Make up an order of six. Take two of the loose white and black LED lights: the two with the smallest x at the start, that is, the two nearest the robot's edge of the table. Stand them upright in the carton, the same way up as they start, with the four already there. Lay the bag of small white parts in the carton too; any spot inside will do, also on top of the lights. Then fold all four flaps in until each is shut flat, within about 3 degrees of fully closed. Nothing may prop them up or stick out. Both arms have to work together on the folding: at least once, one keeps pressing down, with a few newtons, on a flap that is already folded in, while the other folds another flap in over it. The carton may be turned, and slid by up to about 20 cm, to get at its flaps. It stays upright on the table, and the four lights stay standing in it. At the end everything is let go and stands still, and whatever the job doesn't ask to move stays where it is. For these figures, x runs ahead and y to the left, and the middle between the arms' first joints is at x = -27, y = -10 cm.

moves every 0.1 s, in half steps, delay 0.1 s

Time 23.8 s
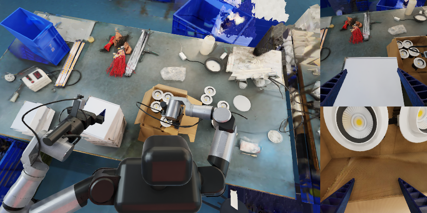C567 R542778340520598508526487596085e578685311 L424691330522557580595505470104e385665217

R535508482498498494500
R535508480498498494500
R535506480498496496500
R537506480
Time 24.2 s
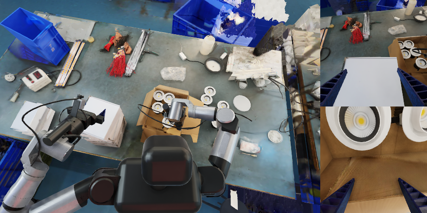C567 R546779338521597509523487596085e582684309 L424691330522557580595505470104e385665217

R535506480498498496500
R535506480498496496500
R535506480496496496500
R529506480496498496500
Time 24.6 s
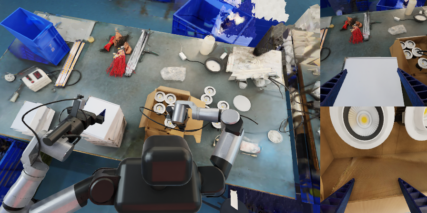C567 R550779336520597509520486597086e586683308 L424691330522557580595505470104e385665217

R523504483
R501498490
R482494497
R480472501
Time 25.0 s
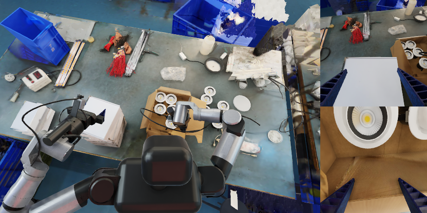C567 R551778334521597508520488597086e587682307 L424691330522557580595505470104e385665217

R482452505
R492436504e508478498
R502430502e514474493
R502442500
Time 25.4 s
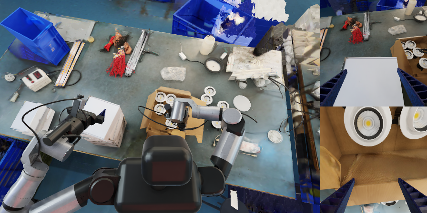C567 R549768335522597507520488597086e586679308 L424691330522557580595505470104e385665217

R500452502
R500474500
R500492502
hold
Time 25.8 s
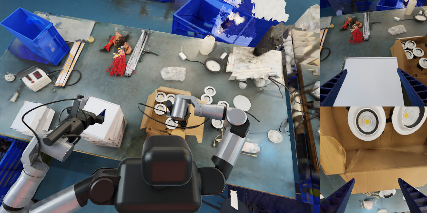C567 R549760335522597508520488597086e587675307 L424691330522557580595505470104e385665217

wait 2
R514500499502508502492
R526500501502520506492
R536498500505528510495
R538498500505532514500
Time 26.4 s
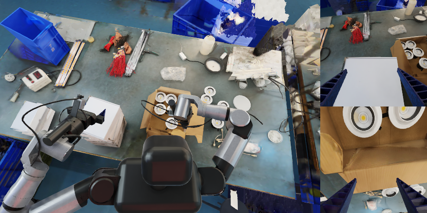C567 R553760335520598507530487595079e591674305 L424691330522557580595505470104e385665217

R540500500505534514500
R540500502505534512500
R540500500505534512500
R538500500505536512500
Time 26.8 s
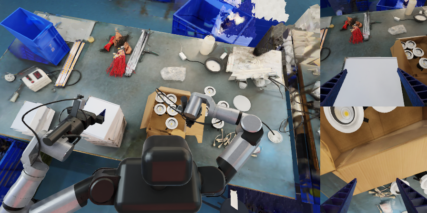C567 R561760335513599507554487583078e601673298 L424691330522557580595505470104e385665217

R540500500505534512500
R540502502505534510500
R542504500505536510500
R542504502507536510500
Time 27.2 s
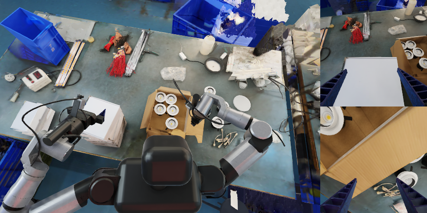C567 R570760335507599508574490566078e608672291 L424691330522557580595505470104e385665217

R544504502506536508500
R540504500506534508500
R542504500506534508500
R544506500506536508500
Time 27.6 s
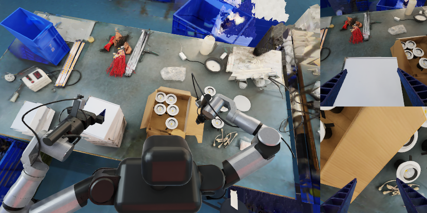C567 R579761336503599512589492544078e614670283 L424691330522557580595505470104e385665217

R544508502506536506500
R544508502506536506500
R546510502506536506500
R548512500504536504500
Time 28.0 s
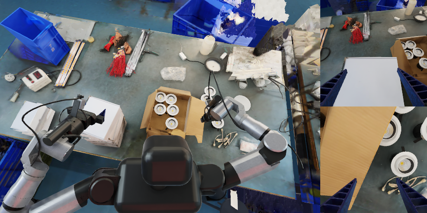C567 R588762336502599516598495518078e618669277 L424691330522557580595505470104e385665217

R546512500504536504500
R546512500506536504500
R548514500506536502500
R546514500506534500500
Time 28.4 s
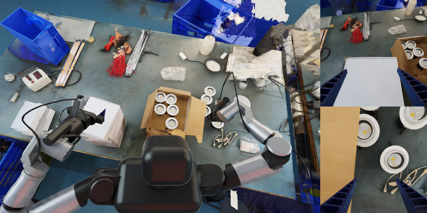C567 R597764337504598520600498491078e620668272 L424691330522557580595505470104e385665217

R530508500504520500500
R524508499502516500500
R524508501502518500500
R526508499502518500500
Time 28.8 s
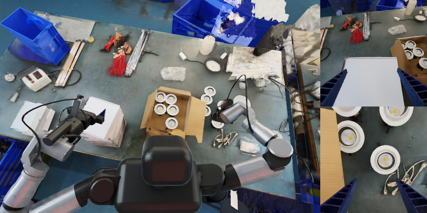C567 R603766337507597521597499475078e620667270 L424691330522557580595505470104e385665217

R520506501502514500500
R514504501502508500500
R512504501502508500500
R514506499502510500500
